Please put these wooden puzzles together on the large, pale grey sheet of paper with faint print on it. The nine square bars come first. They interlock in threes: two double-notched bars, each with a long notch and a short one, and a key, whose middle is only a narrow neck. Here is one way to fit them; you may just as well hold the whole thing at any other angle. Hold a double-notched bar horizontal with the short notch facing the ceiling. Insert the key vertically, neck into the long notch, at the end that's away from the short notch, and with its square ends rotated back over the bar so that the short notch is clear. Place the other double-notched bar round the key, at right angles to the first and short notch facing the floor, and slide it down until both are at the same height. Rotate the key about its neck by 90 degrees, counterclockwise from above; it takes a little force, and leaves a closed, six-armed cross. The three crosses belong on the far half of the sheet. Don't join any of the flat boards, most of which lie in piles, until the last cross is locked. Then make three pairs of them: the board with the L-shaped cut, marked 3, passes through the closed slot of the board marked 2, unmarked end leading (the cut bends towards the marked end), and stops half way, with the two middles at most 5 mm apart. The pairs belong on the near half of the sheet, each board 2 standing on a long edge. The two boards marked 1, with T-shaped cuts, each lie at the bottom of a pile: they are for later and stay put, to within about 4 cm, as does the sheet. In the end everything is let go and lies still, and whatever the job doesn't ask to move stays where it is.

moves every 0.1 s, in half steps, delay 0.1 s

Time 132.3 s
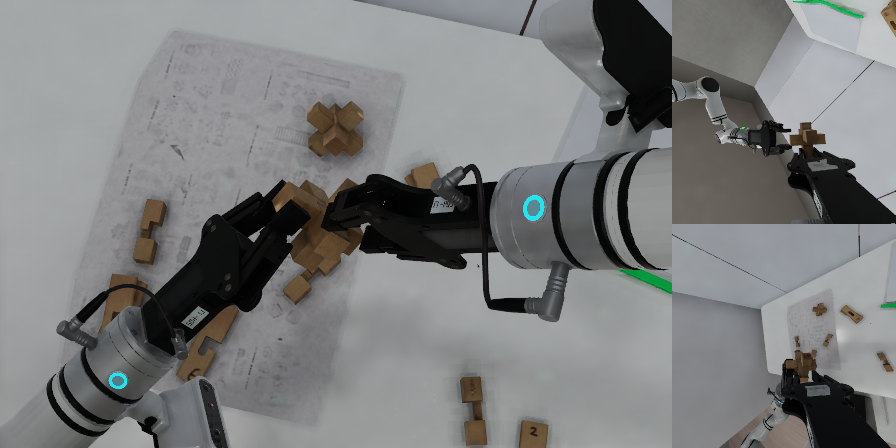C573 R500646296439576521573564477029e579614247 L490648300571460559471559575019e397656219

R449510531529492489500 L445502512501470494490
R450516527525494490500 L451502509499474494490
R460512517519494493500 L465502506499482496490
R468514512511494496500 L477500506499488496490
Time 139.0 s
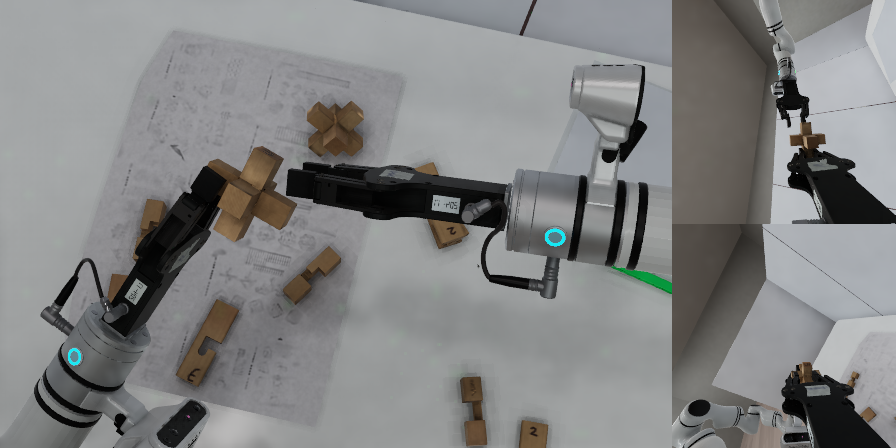C573 R491650305404517521525585547030e571644235 L476656309557454568517588545019e398658227

L488534535501498540490
L487534533501498540490
L485534533501498540490
L485536533501498540490
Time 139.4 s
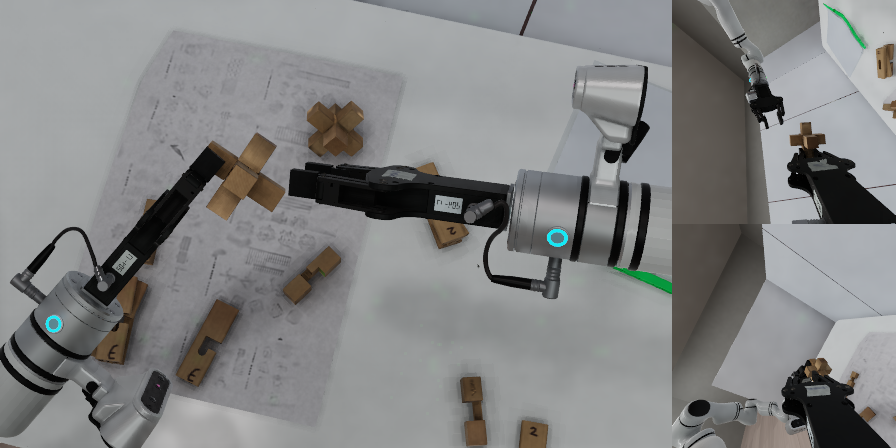C573 R492650305404517521525585546030e571644235 L474664316567471569491589546019e391653229

L487534533503498538490
L488534535503498538490
L488534535501498540490
L488534535501498540490
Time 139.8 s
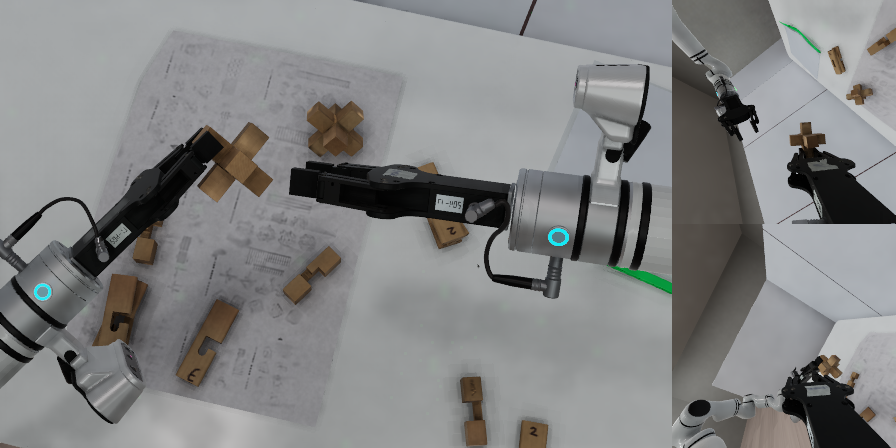C573 R492650305404517521525585547030e571644235 L472672322571491570466582546019e385648232

L487532533503498538490
L488532535503498538490
L488534535501498538490
L488532535501498538490
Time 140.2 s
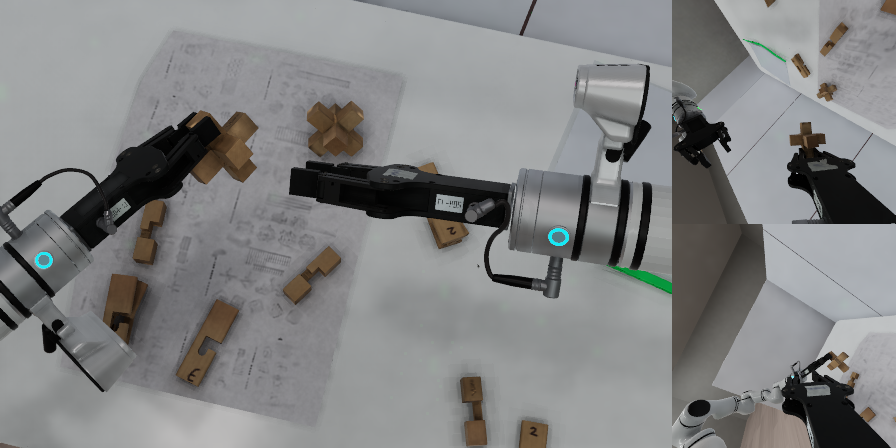C573 R492650305404517521525585547030e571644235 L470679329570511571443568546019e382645234

L488532535503498538490
L488532535503498538490
L490532534501498538490
L492530534501498538490
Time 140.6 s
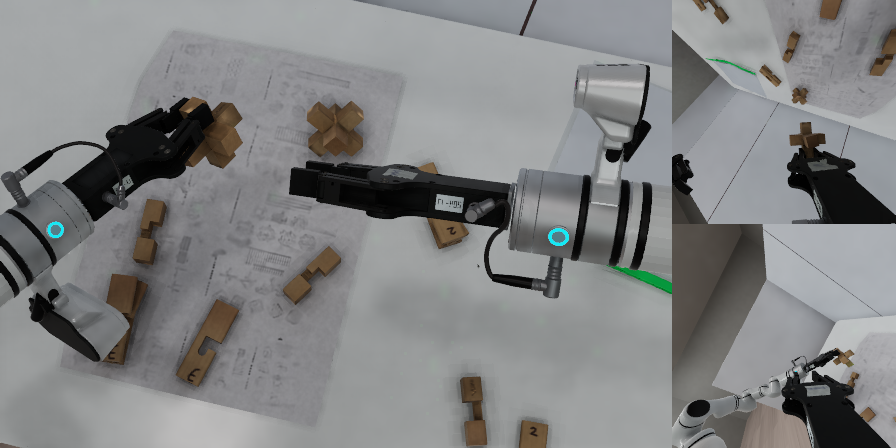C573 R492650305404517521525585547030e571644235 L467687336563530572425548545019e383645237

L492530534502498536490
L492532534502498536490
L492532534501496538490
L494530534503496538490
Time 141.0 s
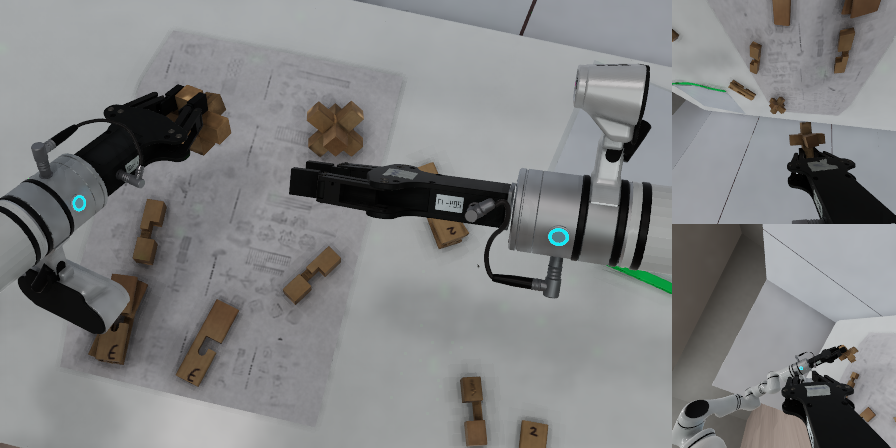C573 R492650305404517521525585547030e571644235 L464695342551546573414524544019e387647243

L496530533502498536490e529506552
L492536534500498536490e528500558
L490536536501500540490
L490538536501498538490
